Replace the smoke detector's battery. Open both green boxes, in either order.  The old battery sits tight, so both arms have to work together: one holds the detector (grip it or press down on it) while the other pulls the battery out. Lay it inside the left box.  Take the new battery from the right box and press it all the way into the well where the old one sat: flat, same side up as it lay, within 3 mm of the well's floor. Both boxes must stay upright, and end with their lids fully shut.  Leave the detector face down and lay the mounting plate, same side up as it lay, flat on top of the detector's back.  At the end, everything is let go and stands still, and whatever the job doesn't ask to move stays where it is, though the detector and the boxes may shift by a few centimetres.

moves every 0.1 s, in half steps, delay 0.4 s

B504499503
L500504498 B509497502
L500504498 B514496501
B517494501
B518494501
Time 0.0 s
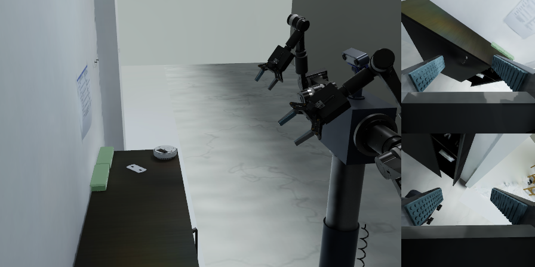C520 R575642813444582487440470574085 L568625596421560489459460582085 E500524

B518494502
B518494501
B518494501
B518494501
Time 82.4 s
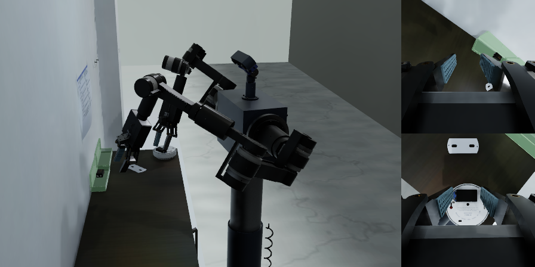C520 R458682715471590469427500569053 L430667630458589517451462579047 E500540

R500500500500500500491
R500500500500500500491
R500500500500500500491
R500500500500500500491
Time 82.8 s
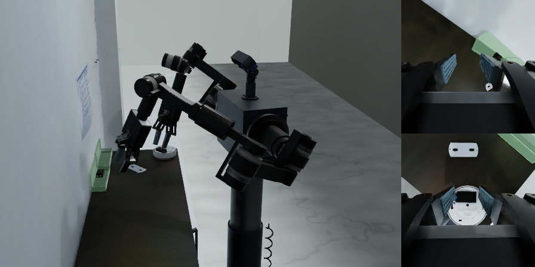C520 R457681715471590469427500568041 L430667630458589517451462579047 E500540

R500500500500500500491
R500500500500500500494
hold
hold
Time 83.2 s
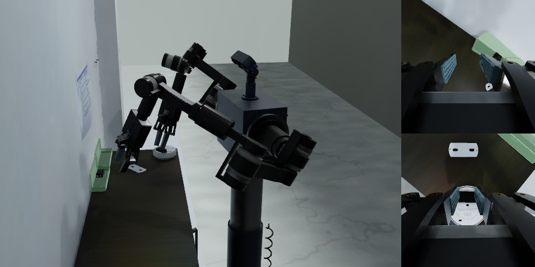C520 R457681715471590469427500568027 L430667630458589517451462579047 E500540

hold
R500506500
R500512500
R500508500
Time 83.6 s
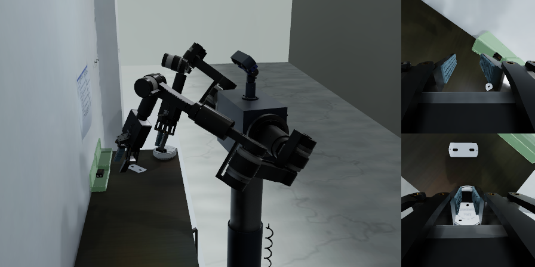C520 R457681715471590469427500568020 L430667630458589517451462579047 E500540

R500508500
R500510500
R500508500
R499508502
R500508500
R500506500
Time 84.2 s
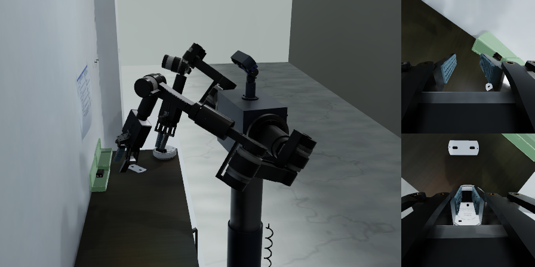C520 R458683715471590469427500568020 L430667630458589517451462579047 E500540

R500506500
R500506500
R500506500
R500504500
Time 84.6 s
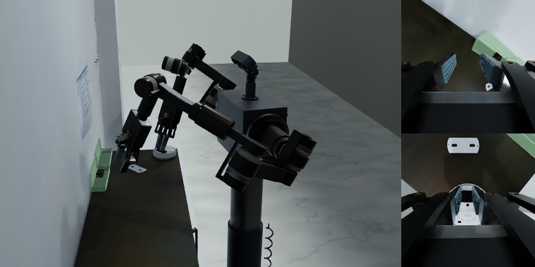C520 R458685715471590469427500568020 L430667630458589517451462579047 E500540

R500504500
R500506500
R500500500
R500500500
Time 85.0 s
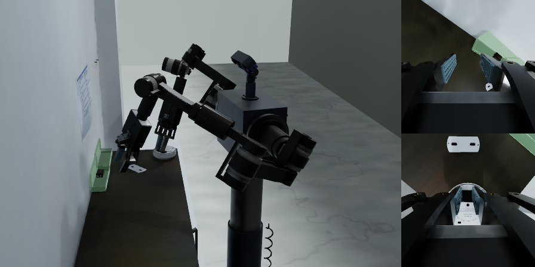C520 R457686715471590468427500568020 L430667630458589517451462579047 E500540

hold
hold
R500504500
R500506500
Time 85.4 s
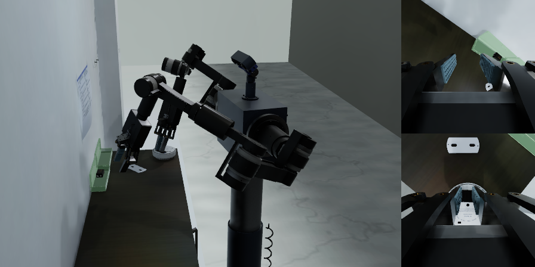C520 R457686715470590468427500568020 L430667630458589517451462579047 E500540

R500500500
R500500500
R502500501
R502498501
R505508504
R502484501
R500462500
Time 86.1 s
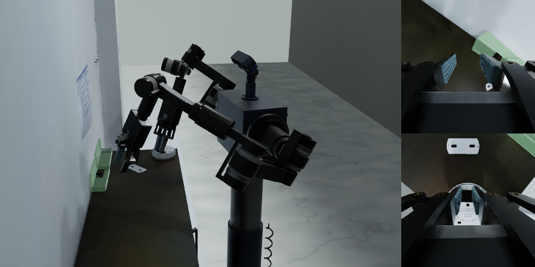C520 R457686714471590468427500568020 L430667629458589516451462579047 E500540

R489434507500500500529
R481414513500500500529
R489446507499500502521
R498486501499500502505
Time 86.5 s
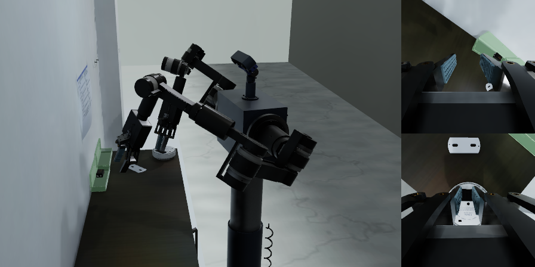C520 R457684714471591469427500568020 L430667629458589516451462579047 E500540

hold
hold
hold
R488498498497506497500
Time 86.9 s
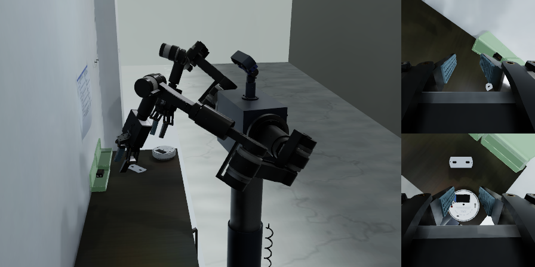C520 R454670716470590468427500568047 L430667629458589516451462579047 E500540

R455492497490526493500
R413488499481548486500
R377492507477562480500
R354502519473574477500
R345516535475580478500
R349530550479578479500
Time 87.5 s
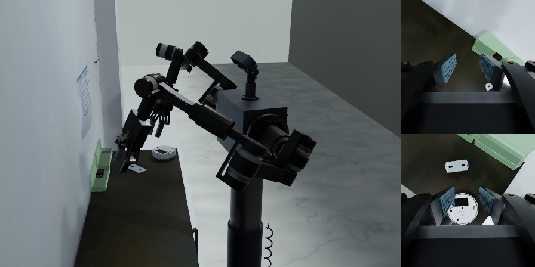C520 R448669716470590468438507578047 L430667629458589516451462579047 E500540

R368538556481570480500
R401536551486554485500
R441524535494532492500
R479510513499512498500
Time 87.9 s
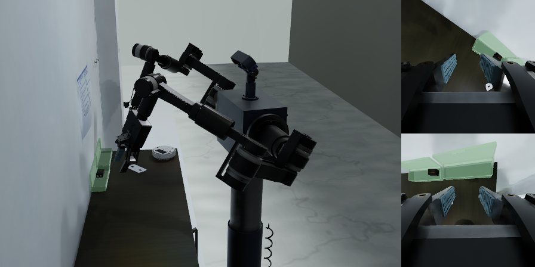C520 R416670721466589469493531595047 L430667629458589517451462579047 E500540

R498504501
hold
hold
hold
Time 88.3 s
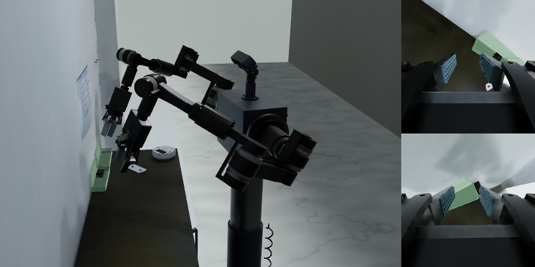C520 R397676731463589473528538588047 L430667629458589517451462579047 E500540

L489502503
L461510513
L431522527
L418532538
L420540543
L438540540
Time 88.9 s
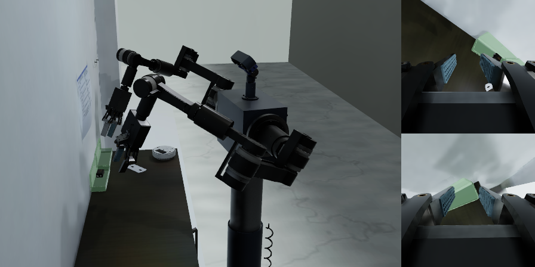C520 R398676730464589473528538588047 L426667630458589517451462578047 E500540

L463528526
L486512511
L498502501
hold
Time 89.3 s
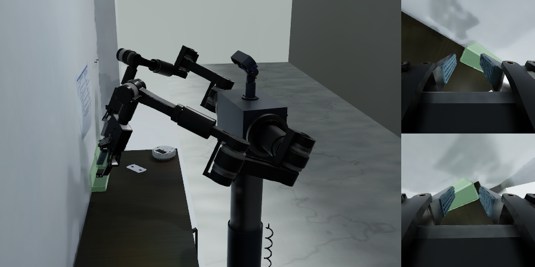C520 R398676730463589473528538588047 L410675638458589517451462578047 E500540

hold
hold
R496502499 L498502499
R492502498 L497504497500502500500
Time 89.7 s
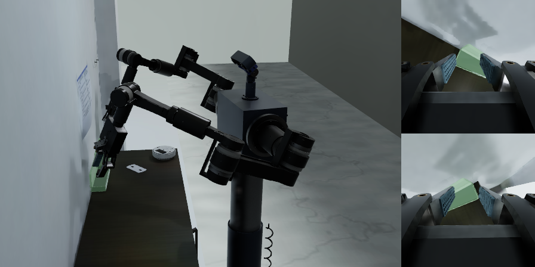C520 R398676731463589473528538588047 L408676639458589517451462579047 E500540

R495502496 L495504496
R495502496 L495504496500502500500
R494504498 L494504498
R496504499 L496502499
R497502497 L497502497500502500500
L497502497
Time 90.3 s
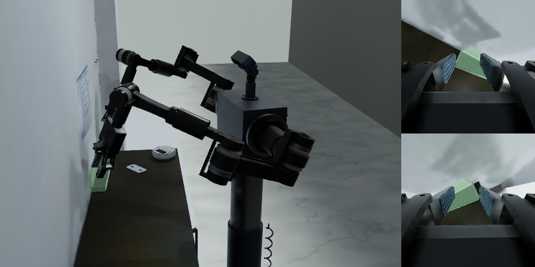C520 R397676730464589473528538588047 L407677638459589517452463579047 E500540

R498502499 L498502499
R498504499 L498504501
R498506499 L498504499
R498504499 L498506499
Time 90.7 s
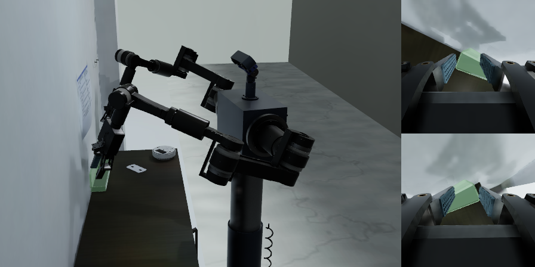C520 R396677730464589473528538588047 L406677638459589517453463580047 E500540

R496504499 L496506499
R496504499 L496504499
R498504499 L498504499
R498504501 L498504501
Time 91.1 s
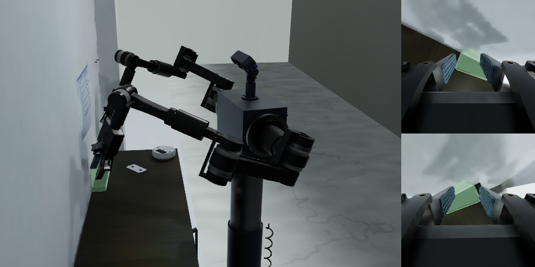C520 R396678729464589473528538588047 L406678638459589518453463580047 E500540

hold
hold
hold
hold
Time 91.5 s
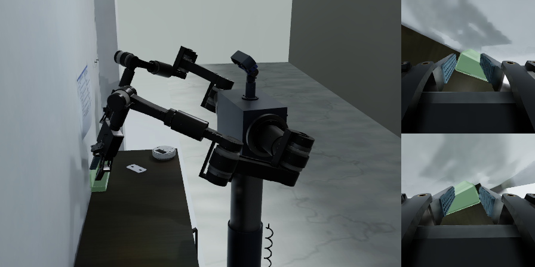C520 R395679729464589473528538588047 L406679638459589518453462580047 E500540

hold
R501504498
R500504500
R500504500
R500506500
R500506500
hold
R500504500
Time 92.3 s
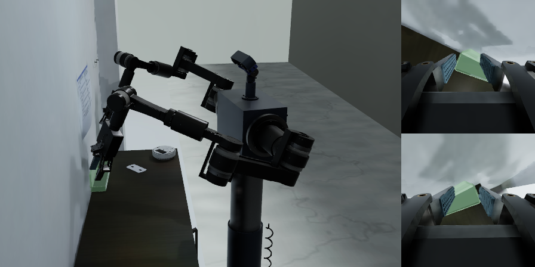C520 R395679729464589473528538588047 L405679638459589518453462580047 E500540

R500506500
R500506500
R499504502
R500500500
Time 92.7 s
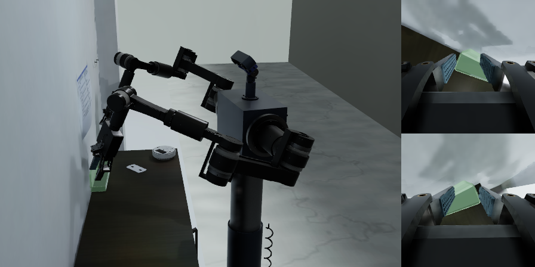C520 R395680729464589473528538588047 L405679638459589518453462580047 E500540

hold
hold
hold
R499502502
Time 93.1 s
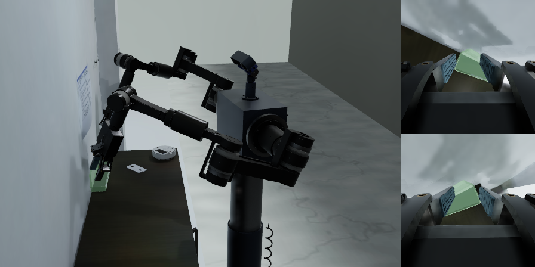C520 R395681729463589473528538588048 L405679638459589518453462580047 E500540

R500504500
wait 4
L501502498
L500504500
L500506500
L500506500
L500506500
hold
L501504498
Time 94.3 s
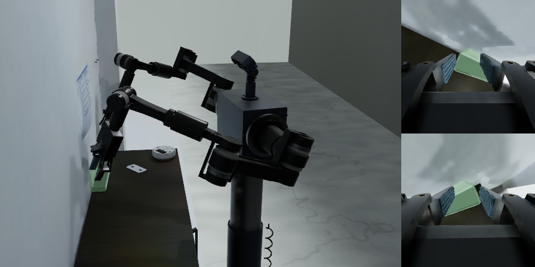C520 R395681729463589473528539588048 L405680639459589518453462580047 E500540

L501504498
L500500500
hold
hold
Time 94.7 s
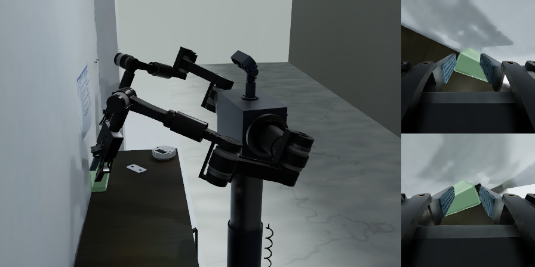C520 R395681729463589473528539588048 L405680639459589518454462580047 E500540

hold
L500502500
L500504500
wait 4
R502500501 L502502499
hold
R508502502 L508502500
R514502502 L514502502
R520502504 L521504500
R525504506 L525504501
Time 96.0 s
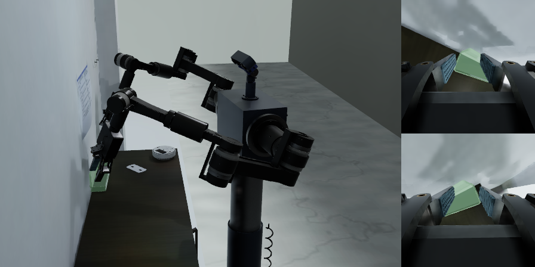C520 R395681729463589473528539588048 L405680639458589518454462580048 E500540

R525506506 L527506502
R526508504 L527508502
R524510503 L523510501
R520512504 L521512500
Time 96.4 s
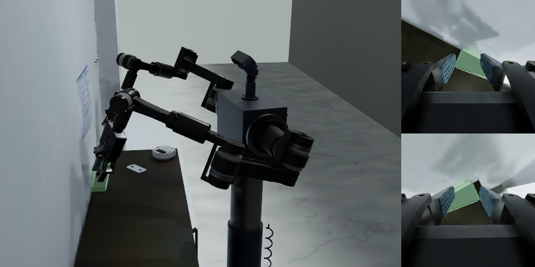C520 R398681730463589473528539588048 L408681639458589518453462580048 E500540

R518514503 L519514499
R516516503 L516516501
R508510502 L511512499
R506508502 L507510498
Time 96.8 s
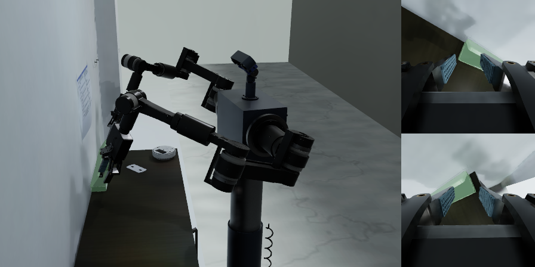C520 R404683730464589473528538588048 L413683640458589518454462580048 E500540

R508510500 L506510500
R510498501 L510498501
R514488502 L515488500
R514468502500500500511 L514468502500500500511
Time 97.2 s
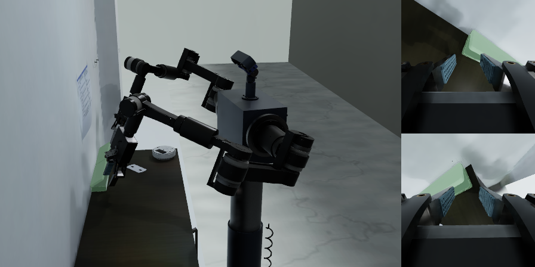C520 R407686731464589473528538588048 L417686640459589518454463580048 E500540

R512450502500500500511 L512450502500500500511
R506466500500500500509 L508470502500500500509
R501490498 L502492501
hold
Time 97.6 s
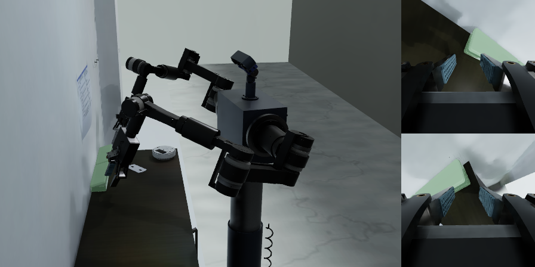C520 R409686731464590473529538588049 L419685640459589518453463580049 E500540

hold
hold
R499500498
R497500491501502496500
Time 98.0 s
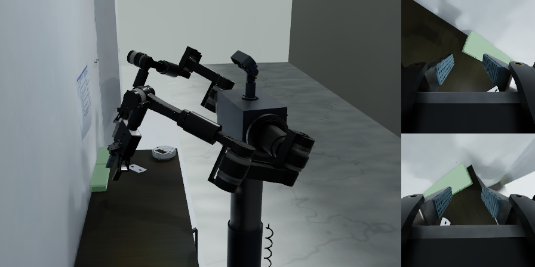C520 R410679731463589473529538588057 L420679640458589517453462580057 E500540

R495500482502506492500
R497502470503508490500
R498502458506510487500
R503502449506510485500
R511506441506510485500
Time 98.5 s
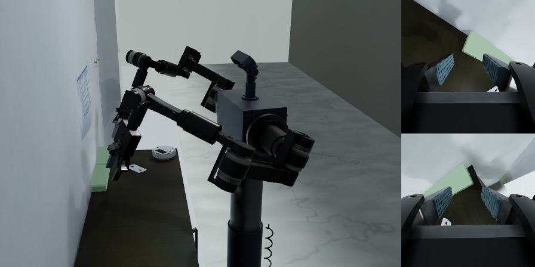C520 R409679730465590475532536588057 L420679640458589518453462580057 E500540

R520508433509512484500
R530510428510514482500
R541512427510514482500
R549514427510512482500
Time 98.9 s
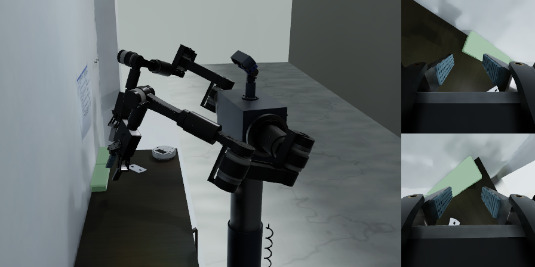C520 R409679720473595481543529586057 L420679640459589518453462580057 E500540

R555516429511512484500
R564518433510512486500
R565518442508510486500
R560516451508508488500
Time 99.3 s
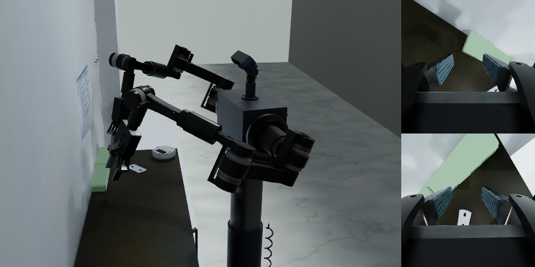C520 R417682705485598490555517582057 L420679640459589518453462580057 E500540

R551514461507506492500
R540510472506504493500
R524506484503504497500
R511504493
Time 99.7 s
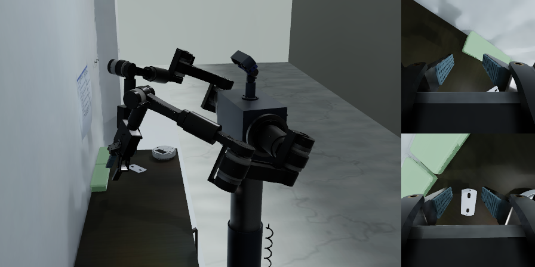C520 R429685692495600498563505577057 L420679640459589518453462580057 E500540

hold
hold
hold
hold
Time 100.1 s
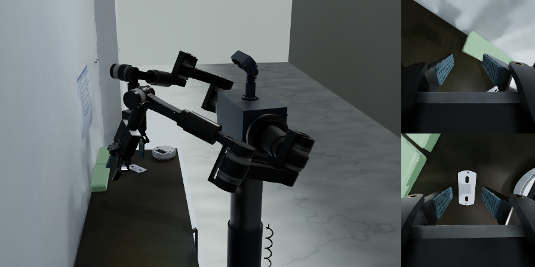C520 R435687689498600501565501576057 L420679640459589518453462580057 E500540

R500516500
R502544499500502500500
R503550497
R501526498
R500506500
hold
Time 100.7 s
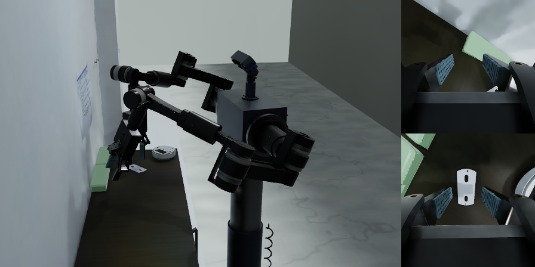C520 R436691688498600500566501575057 L420679640459589518453462580057 E500540

hold
hold
R500502500
R500504500
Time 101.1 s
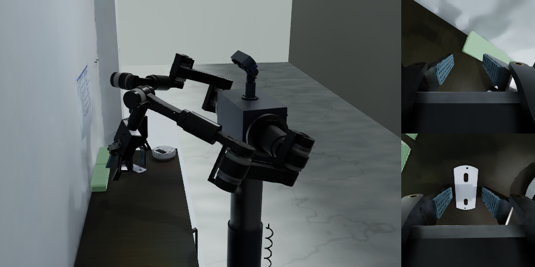C520 R436695688498600500566501575057 L420679640459589518453462580057 E500540

R500506500
R500506500
R500506500
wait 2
R500504500
R500506500
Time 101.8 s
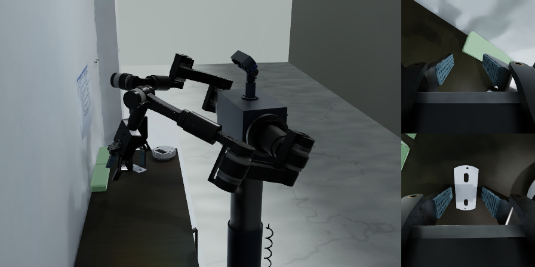C520 R436695688498600500566501575057 L420679640459589518453462580057 E500540

R500506500
R500506500
R500500500
R500500500
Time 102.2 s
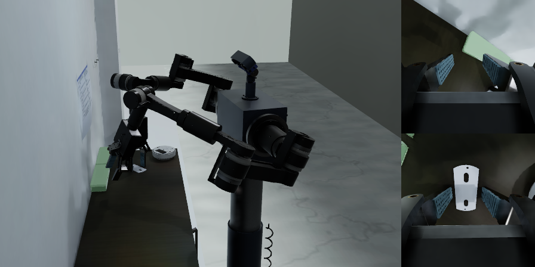C520 R436696688498600500566501575057 L420679640459589518453462580057 E500540

hold
R500500500
R500498500
hold
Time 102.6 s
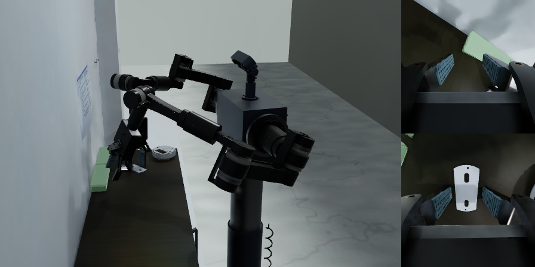C520 R436696688498600500566501575059 L420679640459589518453462580057 E500540

hold
hold
R500500500500500500495
R502500501500500500495
R502500501500500500495
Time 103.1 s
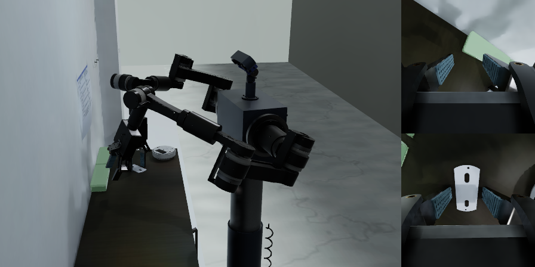C520 R436696688498600500566501575059 L420679640459589518453462580057 E500540

R498500499500500500495
R498500499500500500495
R500500500500500500495
R499502498500500500495
R498502499500502500495
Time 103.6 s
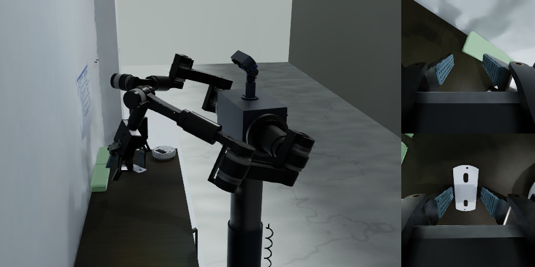C520 R436696688498600500566501575053 L420679640459589518453462580057 E500540

R498500499499502502495
R498500499499502502495
R499500498498500499495
R497500497498500499495
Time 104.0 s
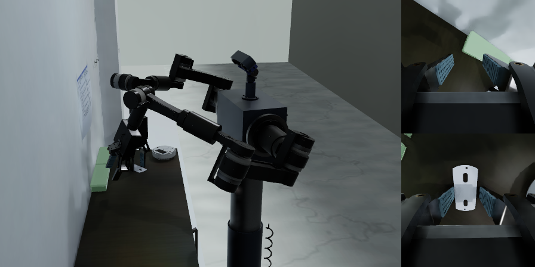C520 R437696689499600501566500575047 L420679640459589518453462580057 E500540

R497500497499502502495
R497502497499500502495
R496500499499500502495
R498500499500500500507
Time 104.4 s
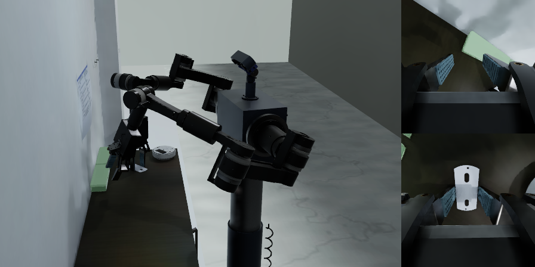C520 R437695689499600501566500575043 L420679640459589518453462580057 E500540

hold
R499486498
R498470499500502500500
R500436500
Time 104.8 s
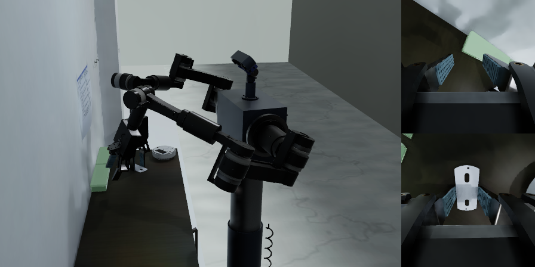C520 R436695689498600501566500575042 L420679640459589518453462580057 E500540

R501406498
R503440497
R502486499
hold
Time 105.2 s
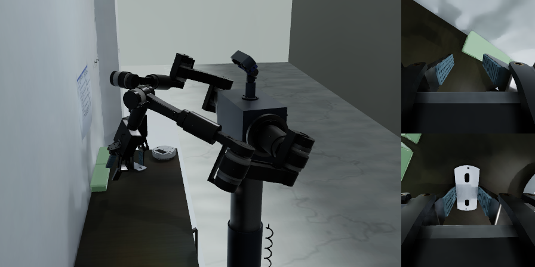C520 R436691689499600501567500574042 L420679640459589518453462580057 E500540

hold
hold
hold
R500500500
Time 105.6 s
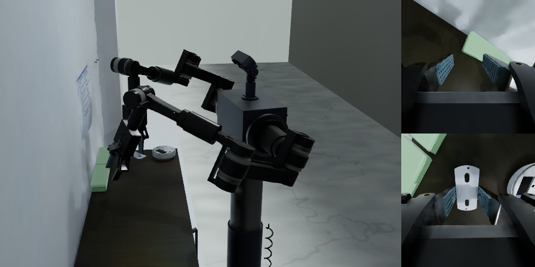C520 R436681688498600500567501575042 L420679640459589518453462580057 E500540

R503498505
R505496512
R508494517
R510494522
R514496529498500501500
R521496535
R525498543
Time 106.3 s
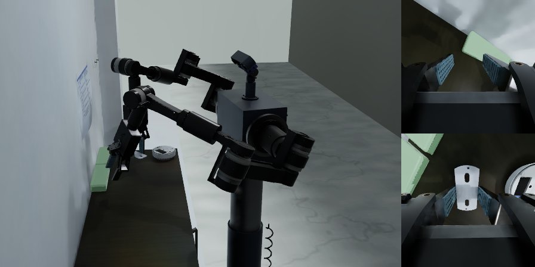C520 R437681690499600501567500574042 L420679640459589518453462580057 E500540

R530500547
R535502550
R540506554
R542510556
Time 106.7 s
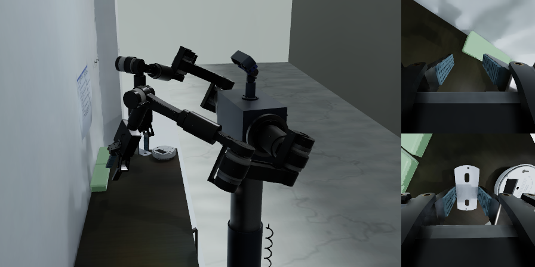C520 R442680698498600500567501574042 L420679640459589518453462580057 E500540

R542512554
R541514550500500500495
R539512545502500499495
R500500500500500500495
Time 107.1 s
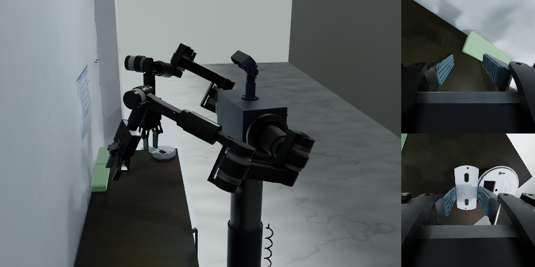C520 R451682709498600500567501574039 L420679640459589518453462580057 E500540

R500500500500500500495
R511504512502500501495
R505502506500500500495
R500500500500500500495
